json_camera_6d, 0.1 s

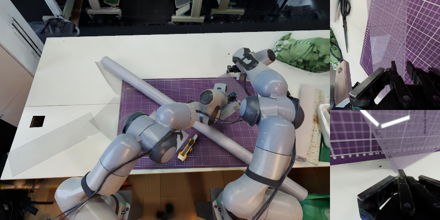R 438 -266 1292, -34 6 94, -94 -3 -34, 0. L 401 -50 1143, 61 3 79, -63 62 47, 28. Camera 1056, 0 -45 -89
{"right": {"position": [0.438, -0.266, 1.292], "rotation": [-0.008, 0.998, -0.068, -0.941, -0.030, -0.338], "gripper": 0.000}, "left": {"position": [0.401, -0.050, 1.143], "rotation": [0.478, 0.785, -0.395, -0.632, 0.619, 0.467], "gripper": 0.028}}

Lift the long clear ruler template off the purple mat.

{"right": {"position": [0.438, -0.243, 1.317], "rotation": [0.002, 0.997, -0.073, -0.940, -0.023, -0.340], "gripper": 0.000}, "left": {"position": [0.401, -0.050, 1.143], "rotation": [0.478, 0.785, -0.395, -0.632, 0.619, 0.466], "gripper": 0.028}}
